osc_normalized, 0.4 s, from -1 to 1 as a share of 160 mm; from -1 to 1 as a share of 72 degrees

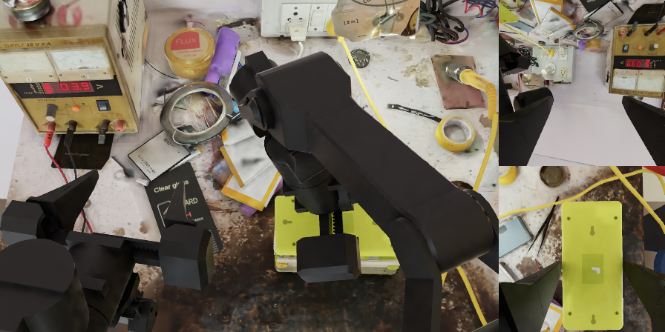R 318 -89 86, -2 -35 -94, -100 1 1, 74. L 299 129 205, 94 -17 -29, 16 99 -6, 86. Camera 65 12 683, 48 1 -88, 2 -100 0

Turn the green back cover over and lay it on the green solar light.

[0.006, -0.002, -0.050, 0.012, -0.005, -0.002, -0.57, 0.000, -0.001, 0.003, 0.001, -0.001, 0.003, -1.00]
